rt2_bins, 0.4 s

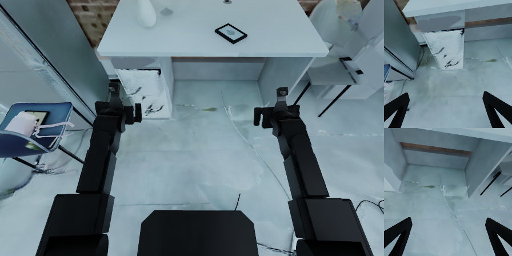R 604 -269 38, 83 -9 -56, -1 -99 13, 99. L 613 285 49, 83 12 -54, 4 -99 -14, 99. Base. Camera 217 25 561, 51 0 -86, 0 -100 0

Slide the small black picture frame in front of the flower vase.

0 128 128 128 128 128 128 2 128 128 128 128 128 128 1 144 130 128
